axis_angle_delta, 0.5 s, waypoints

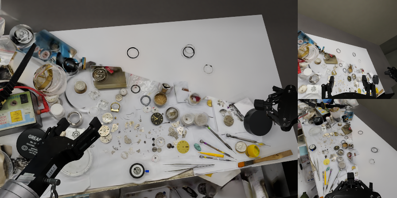R 384 -241 132, 51 65 -57, 76 -64 -4, 0. L 463 112 175, 56 -71 -43, -38 -68 63, 70. Camera 351 90 702, 21 -21 -96, -37 -92 12

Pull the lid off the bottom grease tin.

right position: -2.8 -2.5 -3.1; rotation: -0.76 0.20 -0.61 10.5; gripper: 2.8
left position: 0.0 0.0 0.0; rotation: -0.94 0.32 0.15 0.2
